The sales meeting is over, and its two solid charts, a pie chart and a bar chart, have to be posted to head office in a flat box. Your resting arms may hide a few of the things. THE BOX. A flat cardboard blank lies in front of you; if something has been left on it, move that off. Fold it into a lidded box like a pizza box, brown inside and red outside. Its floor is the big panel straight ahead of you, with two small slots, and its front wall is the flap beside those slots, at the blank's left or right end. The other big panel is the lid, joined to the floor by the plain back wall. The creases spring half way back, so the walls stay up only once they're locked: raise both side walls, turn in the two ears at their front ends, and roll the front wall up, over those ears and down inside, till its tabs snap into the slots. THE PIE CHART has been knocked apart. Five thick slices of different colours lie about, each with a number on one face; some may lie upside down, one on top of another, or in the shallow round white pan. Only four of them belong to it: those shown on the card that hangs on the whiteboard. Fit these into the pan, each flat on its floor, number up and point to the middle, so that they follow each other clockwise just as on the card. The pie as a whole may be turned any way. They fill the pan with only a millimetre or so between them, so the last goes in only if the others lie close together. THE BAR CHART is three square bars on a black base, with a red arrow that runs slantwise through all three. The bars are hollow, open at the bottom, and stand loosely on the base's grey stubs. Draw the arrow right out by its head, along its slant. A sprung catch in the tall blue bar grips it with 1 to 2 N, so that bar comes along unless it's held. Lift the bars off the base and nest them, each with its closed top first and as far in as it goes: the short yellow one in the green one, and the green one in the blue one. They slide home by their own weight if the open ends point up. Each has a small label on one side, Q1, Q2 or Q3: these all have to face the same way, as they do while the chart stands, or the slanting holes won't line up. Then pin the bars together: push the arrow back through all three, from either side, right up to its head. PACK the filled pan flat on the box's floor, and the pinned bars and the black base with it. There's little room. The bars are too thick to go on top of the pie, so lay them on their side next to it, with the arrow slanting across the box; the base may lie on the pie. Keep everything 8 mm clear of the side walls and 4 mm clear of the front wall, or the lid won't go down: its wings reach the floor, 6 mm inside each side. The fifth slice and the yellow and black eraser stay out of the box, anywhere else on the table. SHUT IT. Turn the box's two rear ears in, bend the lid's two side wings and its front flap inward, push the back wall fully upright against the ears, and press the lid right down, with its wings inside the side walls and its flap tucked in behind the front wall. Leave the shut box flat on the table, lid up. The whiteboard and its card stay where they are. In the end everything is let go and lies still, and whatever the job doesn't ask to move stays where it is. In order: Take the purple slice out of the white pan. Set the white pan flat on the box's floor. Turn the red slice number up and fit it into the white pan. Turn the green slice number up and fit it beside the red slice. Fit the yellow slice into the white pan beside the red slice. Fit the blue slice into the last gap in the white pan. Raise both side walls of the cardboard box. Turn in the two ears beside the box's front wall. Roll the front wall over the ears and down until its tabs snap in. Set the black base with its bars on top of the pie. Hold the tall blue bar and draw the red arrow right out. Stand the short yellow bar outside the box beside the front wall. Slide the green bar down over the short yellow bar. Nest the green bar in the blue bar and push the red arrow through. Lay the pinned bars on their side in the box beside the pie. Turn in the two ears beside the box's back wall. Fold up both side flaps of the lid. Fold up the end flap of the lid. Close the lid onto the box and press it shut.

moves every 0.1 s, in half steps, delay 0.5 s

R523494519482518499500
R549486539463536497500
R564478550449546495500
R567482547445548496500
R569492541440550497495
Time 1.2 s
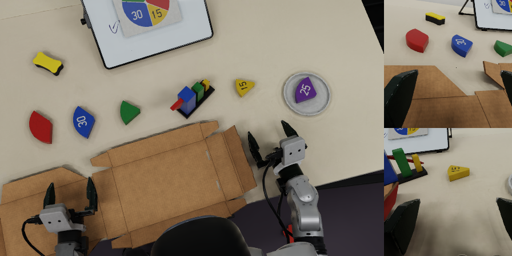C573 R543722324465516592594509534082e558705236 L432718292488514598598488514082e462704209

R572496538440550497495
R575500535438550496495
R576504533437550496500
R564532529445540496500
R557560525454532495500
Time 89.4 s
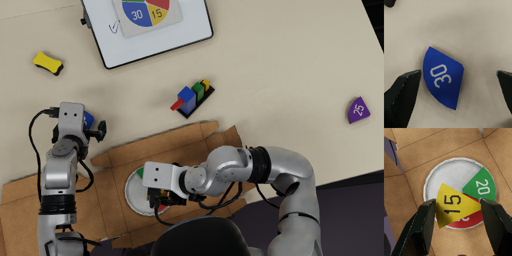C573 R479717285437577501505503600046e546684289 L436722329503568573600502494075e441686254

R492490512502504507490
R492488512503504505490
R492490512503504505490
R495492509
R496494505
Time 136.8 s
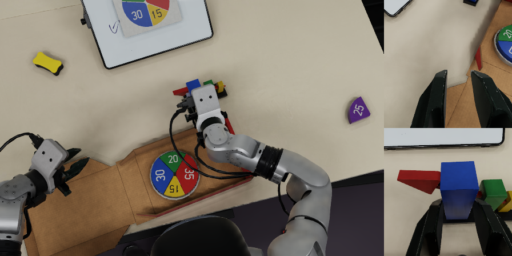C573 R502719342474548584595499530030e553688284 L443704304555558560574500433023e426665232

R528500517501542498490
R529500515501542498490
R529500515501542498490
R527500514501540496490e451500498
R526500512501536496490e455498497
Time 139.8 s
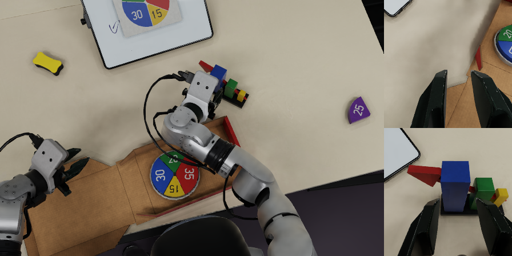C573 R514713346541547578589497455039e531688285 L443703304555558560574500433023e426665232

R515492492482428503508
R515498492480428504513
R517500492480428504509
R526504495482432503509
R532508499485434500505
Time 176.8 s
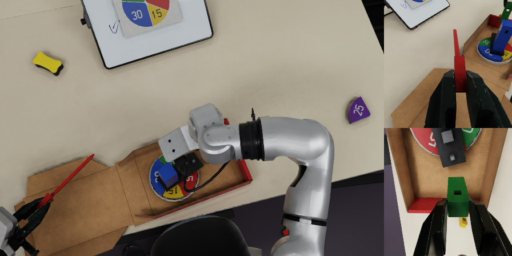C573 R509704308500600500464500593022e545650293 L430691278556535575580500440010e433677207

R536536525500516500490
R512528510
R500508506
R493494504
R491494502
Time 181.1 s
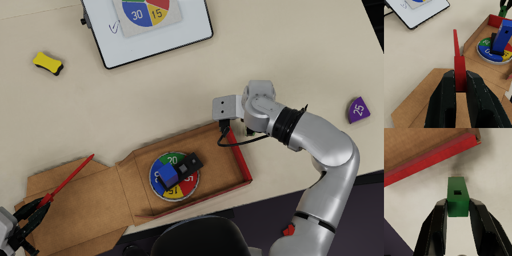C573 R534718323501600499503501600022e557658291 L430691278556535575580500440010e433677207

hold
R496502499
hold
hold
hold
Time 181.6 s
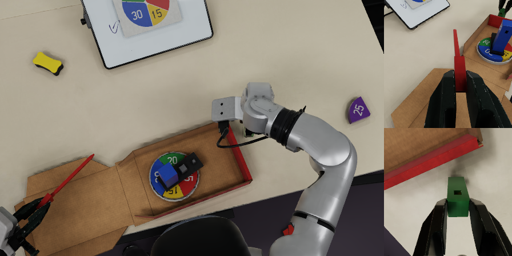C573 R534721323501600499503501600022e556660292 L430691278556535575580500440010e433677207

hold
hold
R499502498498500499518
R499502498498500499518
R502500499500502500512
R506498502
R504498501
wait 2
R496470499500498500500
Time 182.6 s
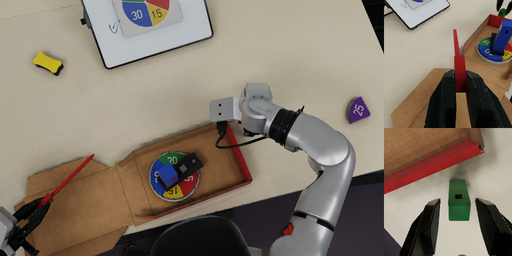C573 R533721323500600499502501600038e556660292 L430691278556535575580500440010e433677207

R491442495
R459436471500482500500
R432446449499470498500
R404456430499460498505
R392460422498456499505
R388460419498456499506
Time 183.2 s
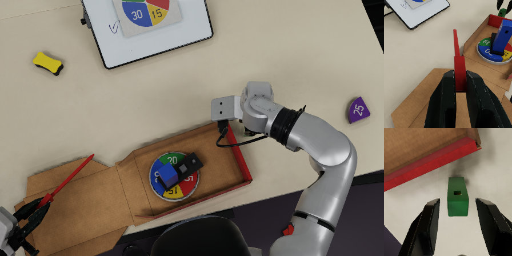C573 R532718323500600499503501600038e555658292 L430691278556535575580500440010e433677207

R388458421500456500500
R388458421499456502505
R389458423498458501500
R403480434498464501500
R416502446498470501500
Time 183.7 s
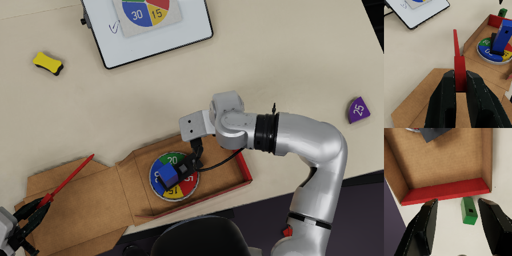C573 R514707312501600500477500597044e547651293 L430691278556535575580500440010e433677207

R452508471499484502500
R478502491501494502500
R493496504
R495496503
R495498503
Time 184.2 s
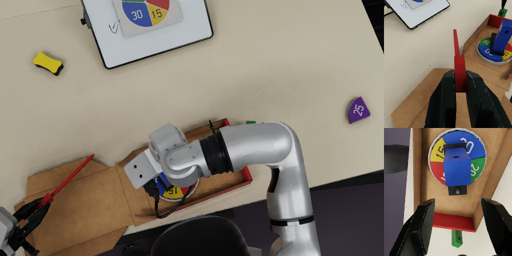C573 R490700295501600500446501584049e528647292 L430691278556535575580500440010e433677207

R495498503
R495498503
R497498503
hold
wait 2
R503514503
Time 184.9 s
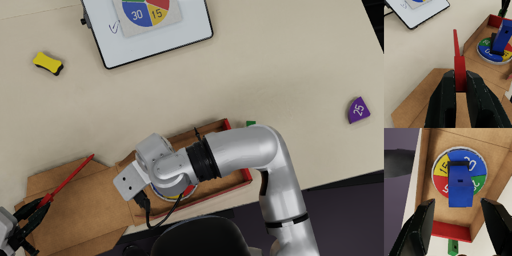C573 R486701292501600499441502581049e524648291 L430691278556535575580500440010e433677207

R505526506
R507532506
R507528506
R507520504
R506518502
R506520500
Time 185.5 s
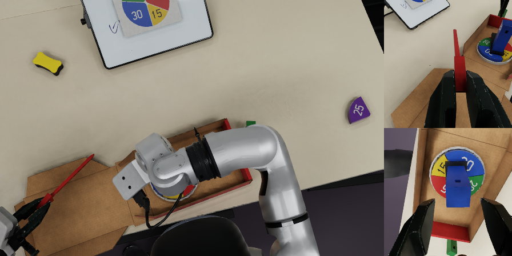C573 R486701293500600499442500581049e524648291 L430691278556535575580500440010e433677207

R506522500499502498500
R504522499
R504518499
R504512501501500498472
R504506499501500498472
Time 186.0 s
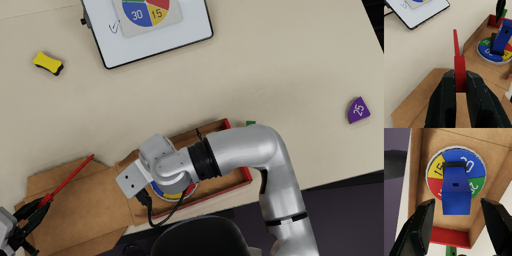C573 R486706294499600500442500582049e524652292 L430691278556535575580500440010e433677207

R504506499499500498484
R503506497499500498491
R503506497498498499491
R504506499499500498491
R502504499e500494500
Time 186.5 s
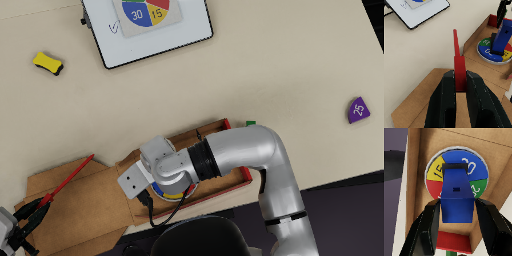C573 R486709294499600499442500582033e524654293 L430691278556535575580500440010e433677207

R504504499
R503504497
R503504497
R502504499
R502504499
R502504499
R502504499
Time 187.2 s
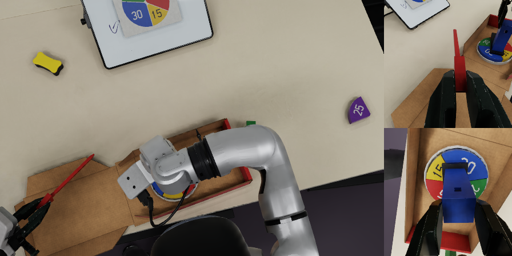C573 R486709294500600500442500581030e524653292 L430691278556535575580500440010e433677207

R502504499
R502504499
R502504499
R502504499
R502504499
R502486499
R502470499
R517450507498506499490
R530440517498512501490
R566452538498526501490
R593466551498536501490
R611476562498542499490
R613480561498540499490
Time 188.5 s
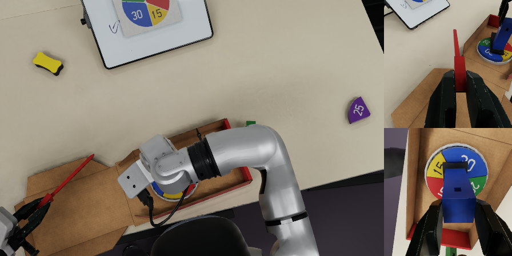C573 R487706295501600500442500582030e526651292 L430691278556535575580500440010e433677207

R612482564498540499490
R611478570502540501490
R608478574502540501490
R608478574502540501490
R575504556502528501490e520496489
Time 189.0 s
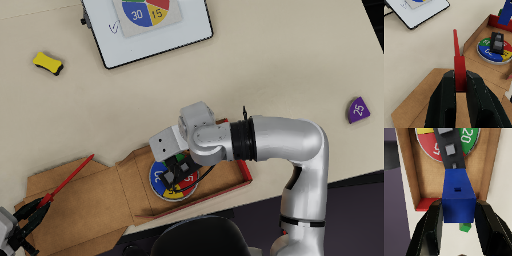C573 R506698306500600499466501594030e541645292 L430691278556535575580500440010e433677207

R546528534502518501490e509504498
R513524512501508502490
R501508504
R495496503
R496494501
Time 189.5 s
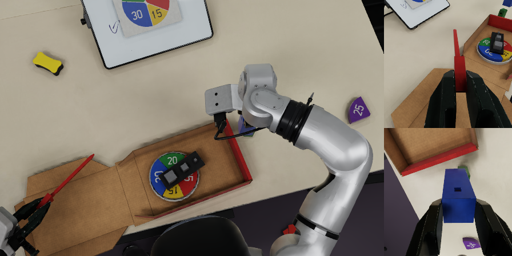C573 R531695321501600499498501600030e556644289 L430691278556535575580500440010e433677207

R496494501
R494494500
R496494501
R498496501
R498498501
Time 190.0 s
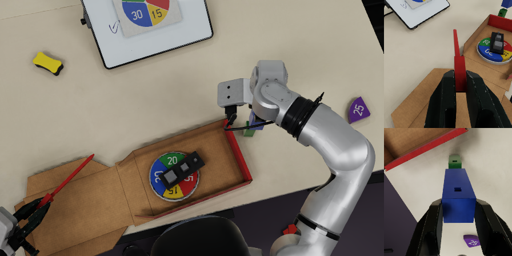C573 R536699324502600499503501600030e557645288 L430691278556535575580500440010e433677207

hold
hold
R495506503
R491512503
R491514502
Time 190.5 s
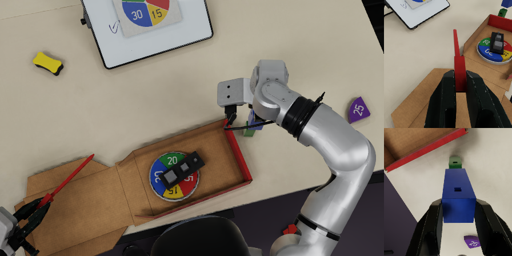C573 R535699324501600499503501600030e557645288 L430691278556535575580500440010e433677207

R494516500
R498516499
R499514498
R499514498
R497518497
R499516498
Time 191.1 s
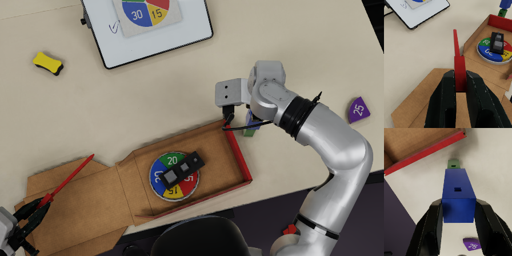C573 R534700324501600500503500600030e556645289 L430691278556535575580500440010e433677207

R499516498
R499516496
R499516496
R501516496
R502516494
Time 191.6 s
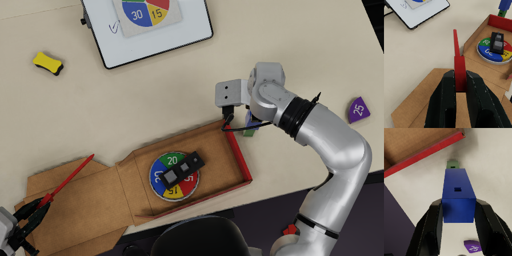C573 R534702324500600500505500600030e556646289 L430691278556535575580500440010e433677207

R500516494497496497490
R502516494497496497490
R502516494
R502516494
R502516494
R499516496
R501516496
R502516494
R502504494
R502494494
R502486494
R501476496
R502484501
R504494501
R506502502
R504502501
R504500501
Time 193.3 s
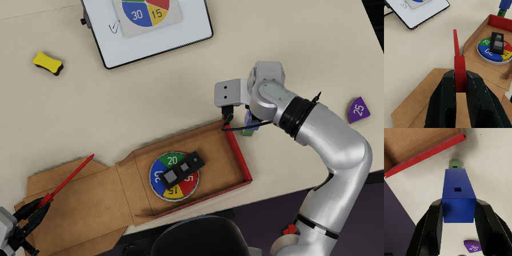C573 R533700324500600499503501600030e556645289 L430691278556535575580500440010e433677207

R504500501
hold
hold
hold
hold
R500510500
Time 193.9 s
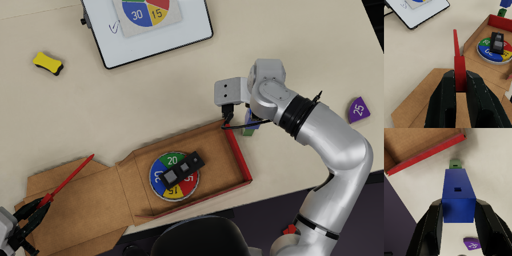C573 R534699324500600499503501600030e556644289 L430691278556535575580500440010e433677207

R499516502
R500514500
R498512499
R496514499
R497514497
R495514496
R495516496
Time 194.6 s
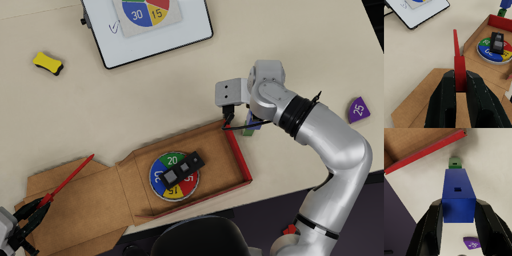C573 R534700324502600499503501600030e556645289 L430691278556535575580500440010e433677207

R497516497
R499516496
R499516496
R502516494
R502516494
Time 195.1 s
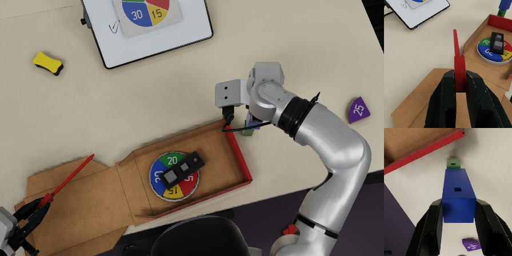C573 R534702325502600500503500600030e556646289 L430691278556535575580500440010e433677207

R502516494
R502516494
R502516494
R502516494
R502516494
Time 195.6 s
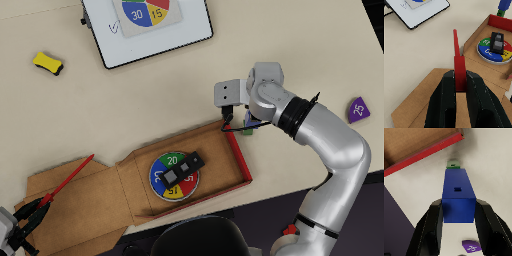C573 R534702325501600501503499600030e556646289 L430691278556535575580500440010e433677207

R502516492
R504516493
R502516492
R502516492
R504506493
R502494492
R502486492
R502476494
R502482501
R502492501
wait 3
R503506503
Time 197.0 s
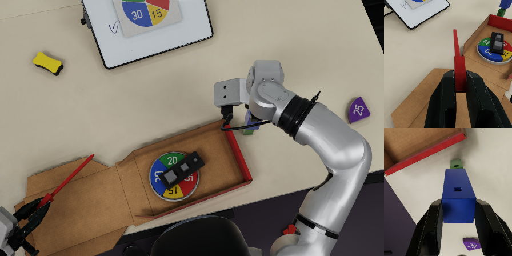C573 R534699324501600499502501600030e556645289 L430691278556535575580500440010e433677207

R503514505
R503514505
R501514504
R498514501
R496514501
R494514498
R494516498
R497516497
